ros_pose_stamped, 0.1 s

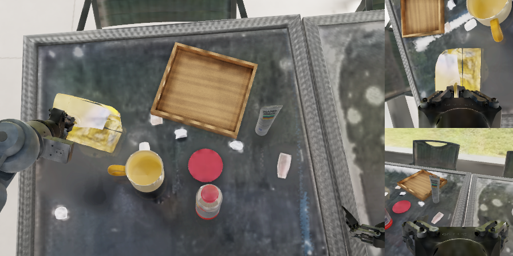R 308 -338 238, 79 23 -56, 27 -96 0, 102. L 557 283 140, 49 -19 -85, -79 31 -53, 9. Camera 131 29 1211, 34 -2 -94, -7 -100 0
right_pose: {position: {x: 0.3075, y: -0.3384, z: 0.2379}, orientation: {x: -0.876, y: -0.121, z: -0.462, w: 0.065}}
right_gripper: {position: 0.1018}
left_pose: {position: {x: 0.5573, y: 0.2834, z: 0.1403}, orientation: {x: -0.542, y: 0.794, z: -0.225, w: 0.156}}
left_gripper: {position: 0.0086}

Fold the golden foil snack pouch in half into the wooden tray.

left_pose: {position: {x: 0.5588, y: 0.2801, z: 0.1424}, orientation: {x: -0.540, y: 0.794, z: -0.229, w: 0.157}}
left_gripper: {position: 0.0000}
